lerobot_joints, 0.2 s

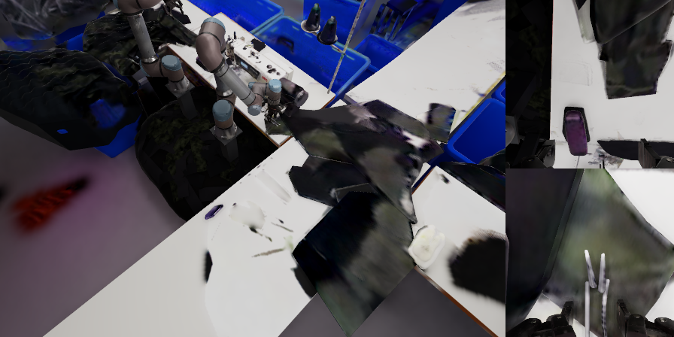R joints 41 -94 149 -145 -91 -142, 295 -415 21, 0 0 -100, -100 -5 0, 50. L joints 137 -81 94 -80 -117 133, 301 610 257, 10 -57 -82, 98 17 -1, 87. Camera -502 -1123 1360, 30 34 -89, 74 -67 -1
{"right_j1.pos": 40.9, "right_j2.pos": -94.0, "right_j3.pos": 148.5, "right_j4.pos": -144.9, "right_j5.pos": -90.5, "right_j6.pos": -141.6, "right_grip.pos": 57, "left_j1.pos": 136.8, "left_j2.pos": -80.9, "left_j3.pos": 93.5, "left_j4.pos": -80.1, "left_j5.pos": -117.1, "left_j6.pos": 132.7, "left_grip.pos": 100}

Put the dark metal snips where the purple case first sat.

{"right_j1.pos": 40.9, "right_j2.pos": -93.2, "right_j3.pos": 149.0, "right_j4.pos": -146.3, "right_j5.pos": -90.5, "right_j6.pos": -141.7, "right_grip.pos": 12, "left_j1.pos": 136.8, "left_j2.pos": -80.9, "left_j3.pos": 93.5, "left_j4.pos": -80.1, "left_j5.pos": -117.1, "left_j6.pos": 132.7, "left_grip.pos": 100}
